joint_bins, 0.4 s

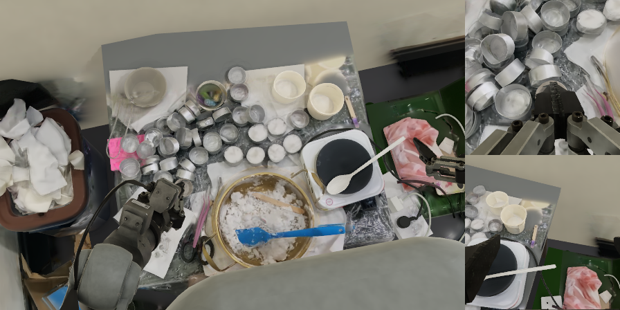R joints -116 77 74 134 19 -31 -40, 294 -343 235, 77 19 -61, 24 -97 1, 100. L joints 95 -64 -16 -119 -2 36 15, 305 103 49, 53 -37 -76, -58 -82 0, 0. Camera 104 35 1059, 24 -4 -97, -17 -99 0

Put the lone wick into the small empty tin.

128 128 128 128 128 128 128 255 124 126 131 139 129 121 128 0
